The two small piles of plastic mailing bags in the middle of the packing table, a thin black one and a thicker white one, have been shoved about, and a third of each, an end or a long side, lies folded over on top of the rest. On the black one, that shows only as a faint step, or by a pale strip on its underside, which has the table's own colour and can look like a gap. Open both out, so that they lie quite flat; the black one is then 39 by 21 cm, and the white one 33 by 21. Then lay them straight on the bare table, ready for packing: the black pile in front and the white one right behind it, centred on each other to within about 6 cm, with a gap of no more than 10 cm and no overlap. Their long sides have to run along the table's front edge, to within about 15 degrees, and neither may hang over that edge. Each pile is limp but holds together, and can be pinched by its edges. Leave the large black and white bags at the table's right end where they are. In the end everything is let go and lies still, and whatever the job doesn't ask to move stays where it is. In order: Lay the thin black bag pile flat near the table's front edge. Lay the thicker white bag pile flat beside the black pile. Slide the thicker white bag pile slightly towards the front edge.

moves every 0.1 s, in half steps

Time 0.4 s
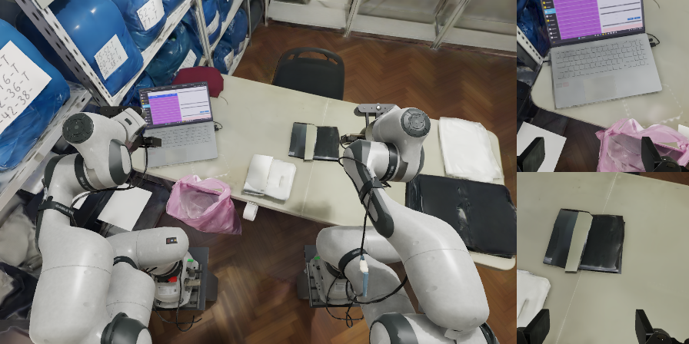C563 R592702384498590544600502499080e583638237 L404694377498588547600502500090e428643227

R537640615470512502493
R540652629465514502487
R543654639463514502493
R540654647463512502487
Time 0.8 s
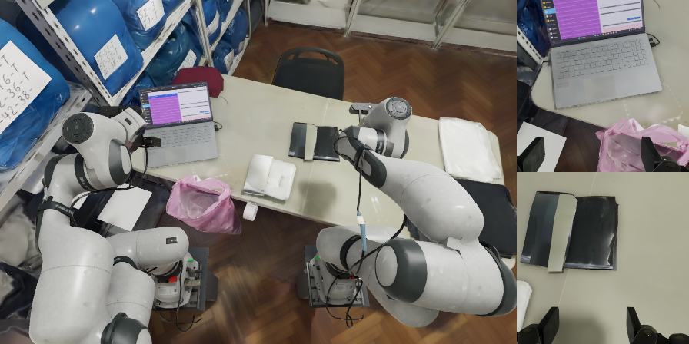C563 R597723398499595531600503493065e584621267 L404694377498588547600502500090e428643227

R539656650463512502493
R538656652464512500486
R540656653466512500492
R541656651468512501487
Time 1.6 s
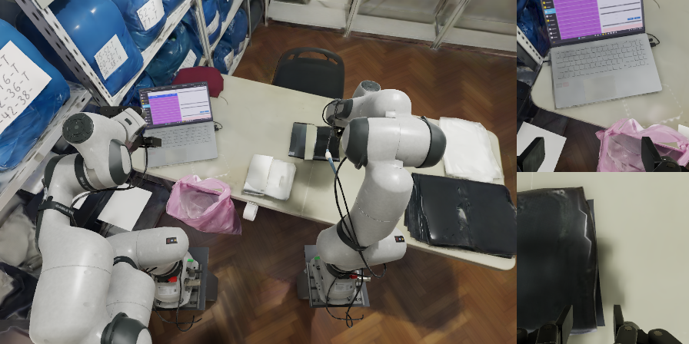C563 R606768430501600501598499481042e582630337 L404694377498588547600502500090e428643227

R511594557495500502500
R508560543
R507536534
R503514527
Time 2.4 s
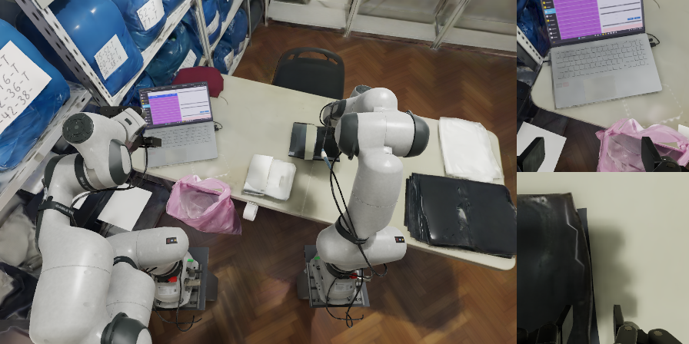C563 R607780435501600499598498480042e582638347 L404694377498588547600502500090e428643227

R499496515
R500498513
R501500509
R501502504
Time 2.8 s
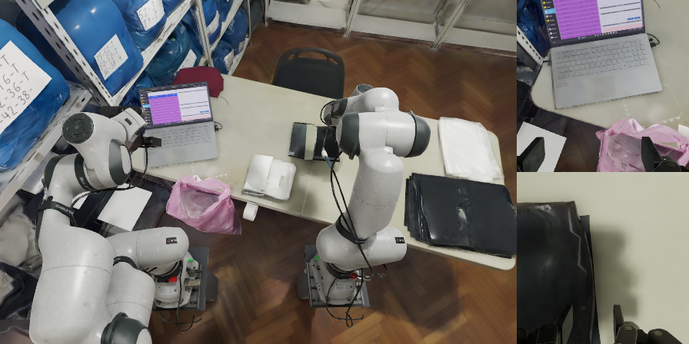C563 R607779437500600500598500481042e583638348 L404694377498588547600502500090e428643227

hold
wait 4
R501504498
R499510497
R498512499
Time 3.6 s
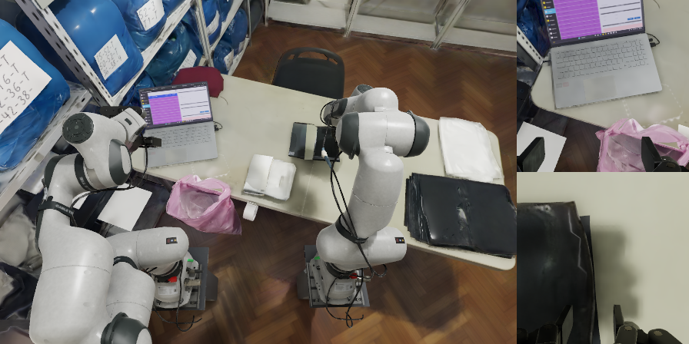C563 R607780437500600500598500481042e583639348 L404694377498588547600502500090e428643227

R498516499
R499520502
R499518502
R501518503
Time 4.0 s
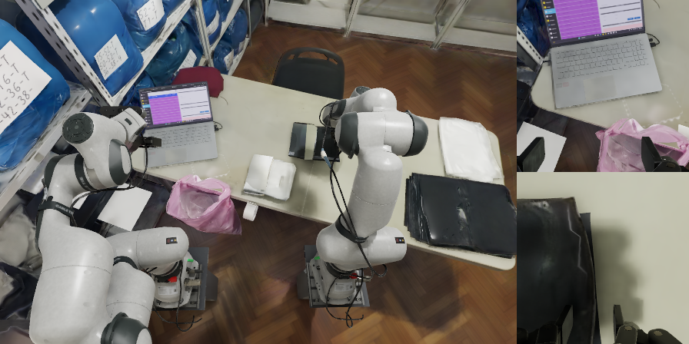C563 R607782436500600500598500481042e582640349 L404694377498588547600502500090e428643227

R501518503
R503516503
R503516503
R501518503
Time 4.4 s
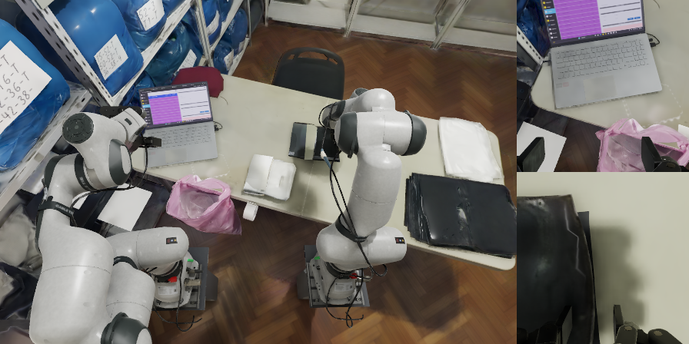C563 R607785436500600500598500481042e583641351 L404694377498588547600502500090e428643227

R501516503
R501518503
R501518503
R501516503
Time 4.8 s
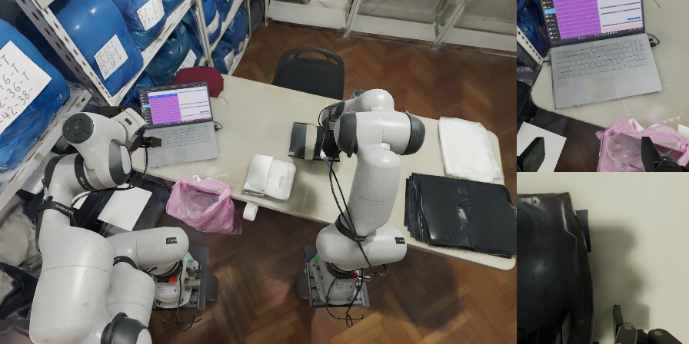C563 R607787436500600500598500481042e583642352 L404694377498588547600502500090e428643227

R501518503
R501524503
R501526503
R500500500
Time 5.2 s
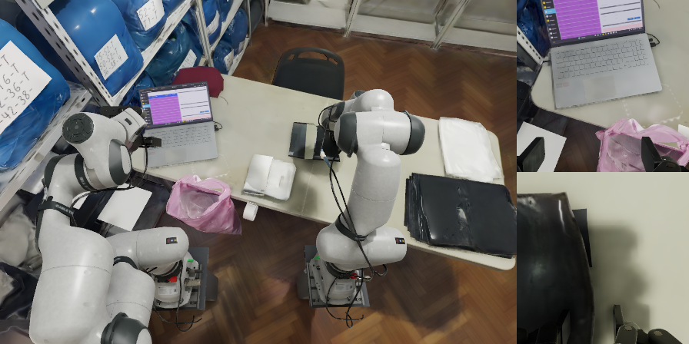C563 R607787436500600500598500481042e583643352 L404694377498588547600502500090e428643227

R500500500
hold
hold
R501500498500500500460
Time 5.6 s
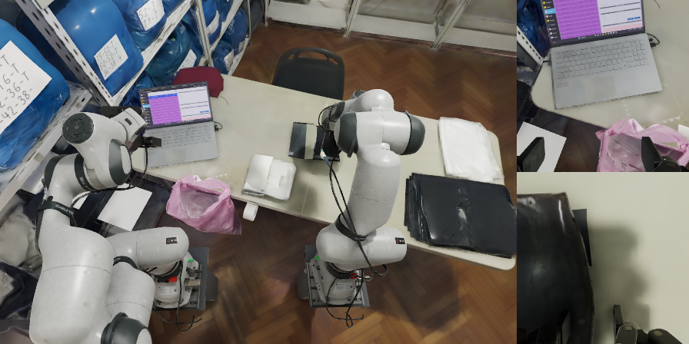C563 R607787437500600500598500481040e583643352 L404694377498588547600502500090e428643227

R501500498500500500460
R501502496500500500462
R505504491498500499472
R503506491498500499483
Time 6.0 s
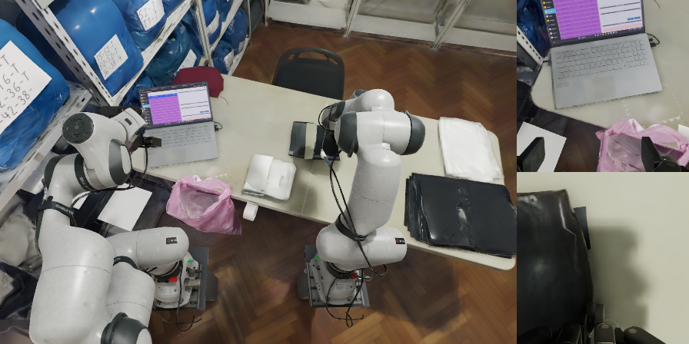C563 R607787437499600501598501481010e583643352 L404694377498588547600502500090e428643227

R501504492498500499489
R500504494498500499490
R500502494498500499490
R500502494
R500502494
R500502494
R500502494
R500502494
R500502494
R500502494
R500502494
R500502494
R500502494
R499502496
R499502496
R508498490
R516494485498502499490
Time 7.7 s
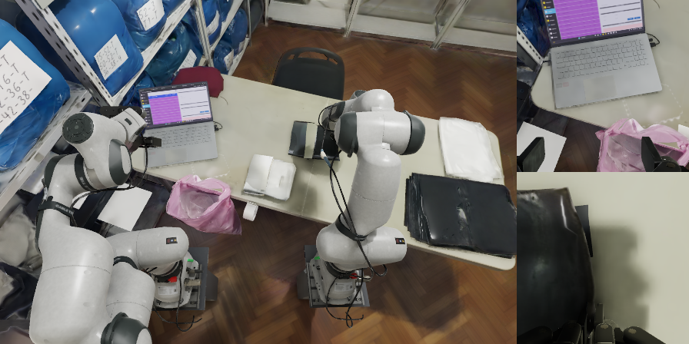C563 R607787437499600500598501481010e583643352 L404694377498588547600502500090e428643227

R538484471498506499490
R561472456498508499490
R584460439498510499490
R598448429500512500490
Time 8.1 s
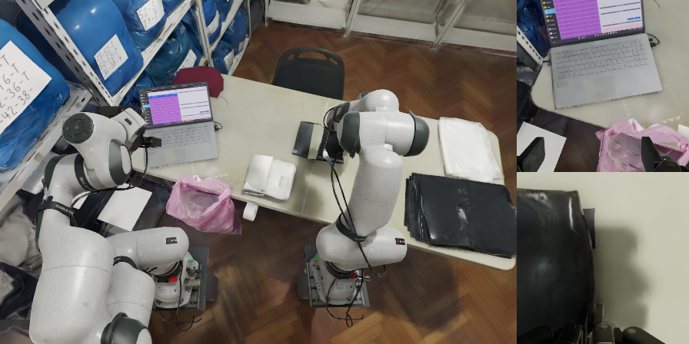C563 R615786431500600499597499477009e585641350 L404694377498588547600502500090e428643227

R589442418502510501491
R576438408502508501491
R551442395
R536448383504502501491
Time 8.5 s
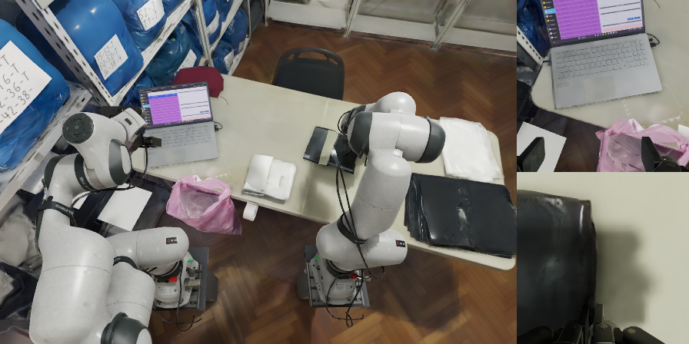C563 R627782417500600497596499471009e589635343 L404694377498588547600502500090e428643227

R526454375
R524458370507500498491
R524460370507500498491
R522460370509500499491
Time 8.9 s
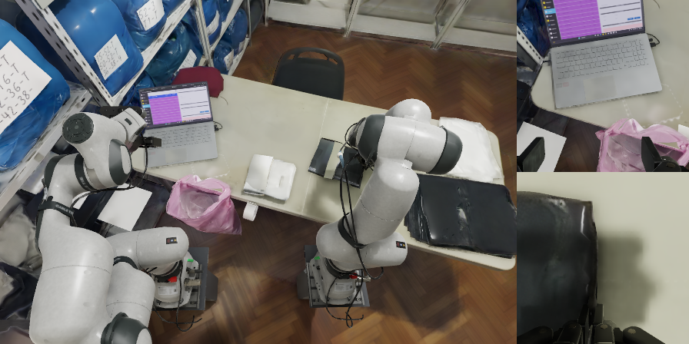C563 R632781397499600496595499469009e591628333 L404694377498588547600502500090e428643227

R523458372509498499491
R525458373509498499491
R523456377509500499491
R522456380511500498491
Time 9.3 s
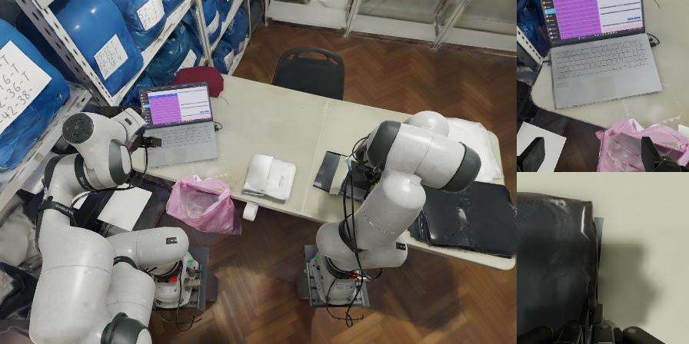C563 R636779377499600495594499467009e592623321 L404694377498588547600502500090e428643227

R507440405511500498491
R490424428511498498491
R459394472511498498491
R434370501511500500491
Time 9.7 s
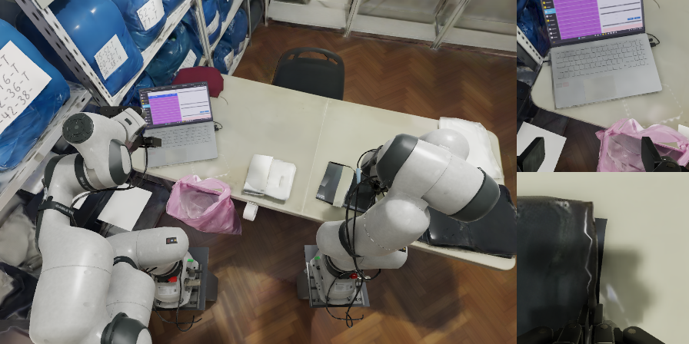C563 R635773365500600495595499468009e591618305 L404694377498588547600502500090e428643227

R415352522511502500491
R409342529511502500491
R409342529510502497491
R414342526510502497491
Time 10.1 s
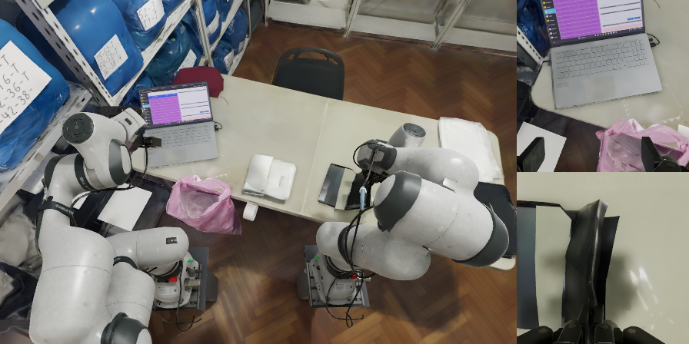C563 R621754369498600496595500468009e585616284 L404694377498588547600502500090e428643227

R414346526508502496491
R414350531508502496491
R403360537508502496491
R390370545507504498491
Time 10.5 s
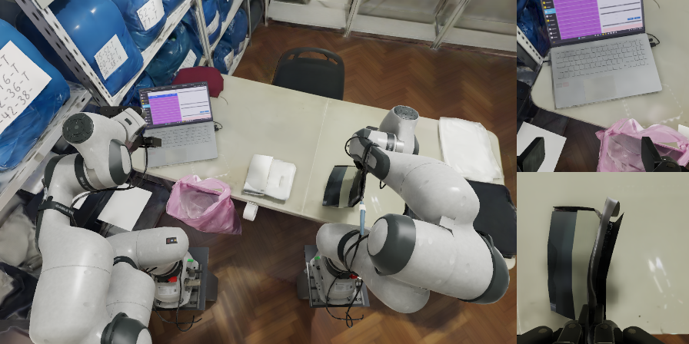C563 R608736371500600497595499469009e581619268 L404694377498588547600502500090e428643227

R383390547506504500491
R383404547506504500491
R398422542506504502491
R412432538504504501491
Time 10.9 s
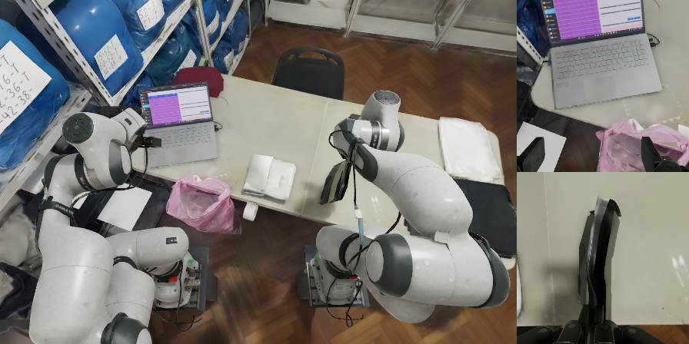C563 R591726376501600498595498469009e580620264 L404694377498588547600502500090e428643227

R436444530
R454452526
R472460520
R481466518
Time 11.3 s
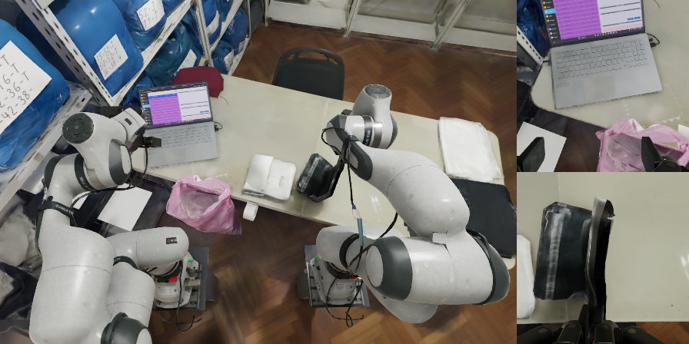C563 R586723378501600498595498469009e580620264 L404694377498588547600502500090e428643227

R486470516
R488472517
R488472517
R488472517
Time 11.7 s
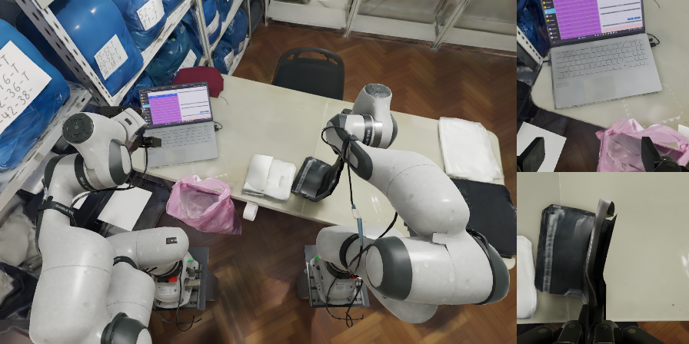C563 R585722378501600498595499468009e580620264 L404694377498588547600502500090e428643227

R488474515
R492482510
R498490506
hold
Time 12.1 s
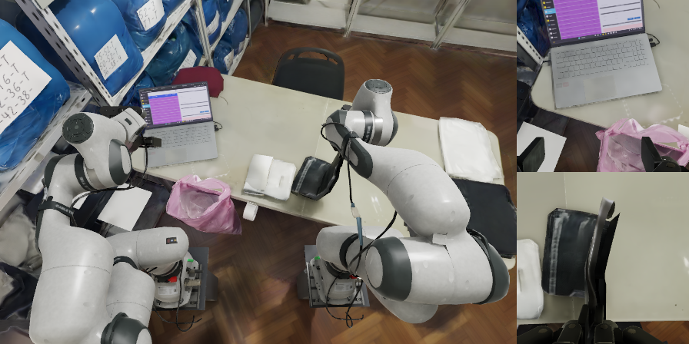C563 R584719380500600499595500467009e580620264 L404694377498588547600502500090e428643227

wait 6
R513504498502498501491
R525510496
R558524487502492501491
R588538481502486501491
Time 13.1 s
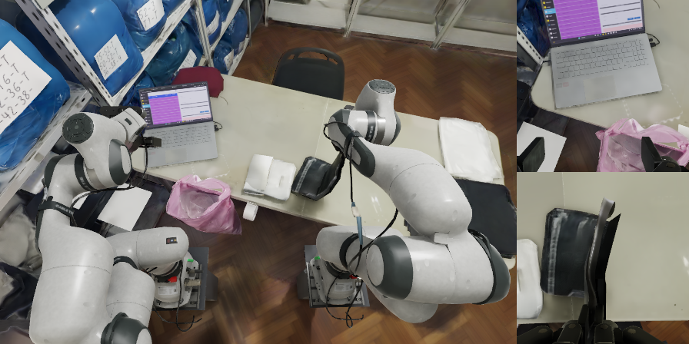C563 R587720379499600499595501468009e580620265 L404694377498588547600502500090e428643227

R619566471501486498491
R633588467503488497491
R637606462504490495491
R633614461504492495491
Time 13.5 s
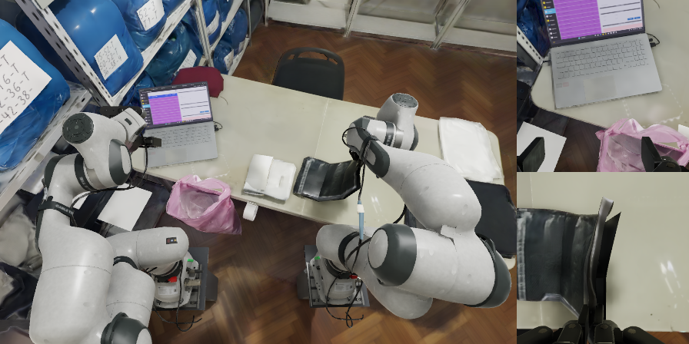C563 R605731375498600499595502470009e582619267 L404694377498588547600502500090e428643227

R629618460502492494491
R629618460502492494491
R629616462501492496491
R629616462501492496491
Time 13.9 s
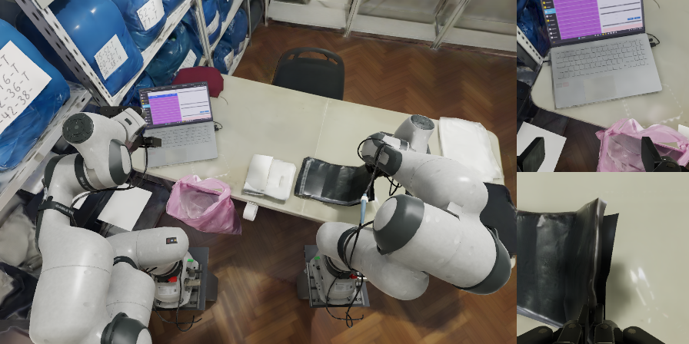C563 R624747369498600500595502470009e584617277 L404694377498588547600502500090e428643227

R629616460499492496491
R632616459500492494491
R620618463498492493491
R608620471499492496491
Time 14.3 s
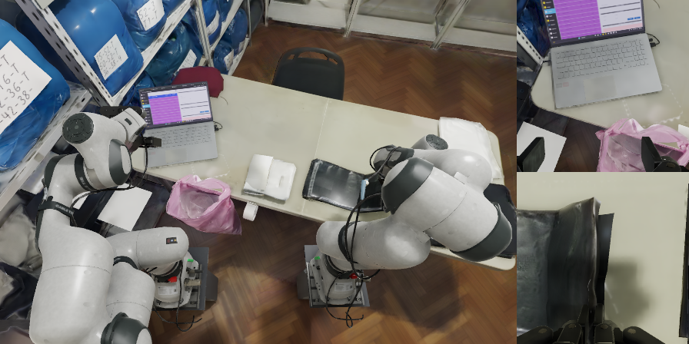C563 R642762363498600501595502470009e591617294 L404694377498588547600502500090e428643227

R585620482499492496491
R566620488498492495491
R548608490496492494491
R537594492496492494491
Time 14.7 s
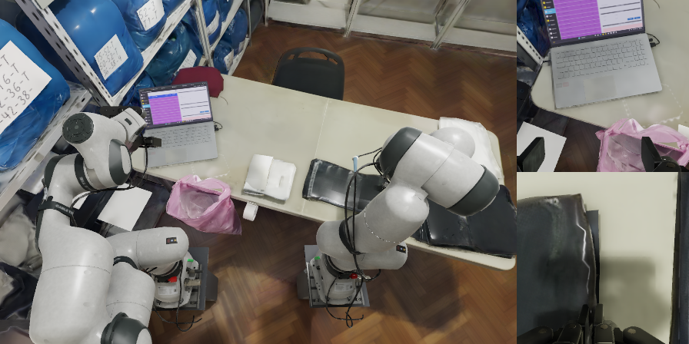C563 R650778361498600501595503470009e596621314 L404694377498588547600502500090e428643227

R530568494496492494491
R525548494498494495491
R522526493500494494526
R517512493502494494526
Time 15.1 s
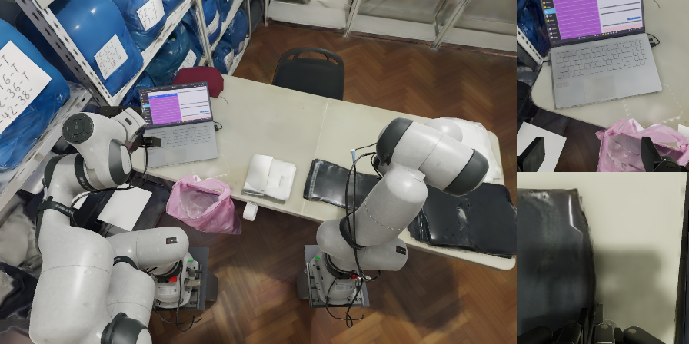C563 R652785361498600498596501471015e598625325 L404694377498588547600502500090e428643227

R513504492504496495524
R509502493503496497515
R507502492503496497505
R505502491
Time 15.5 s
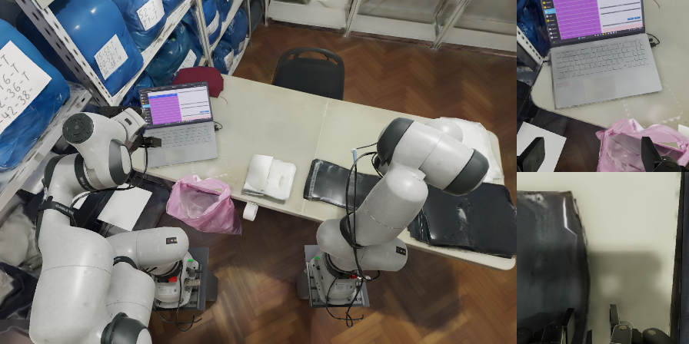C563 R653785361499600499596501472035e599625325 L404694377498588547600502500090e428643227

R503502491
R499502491
R495502492
R494502494
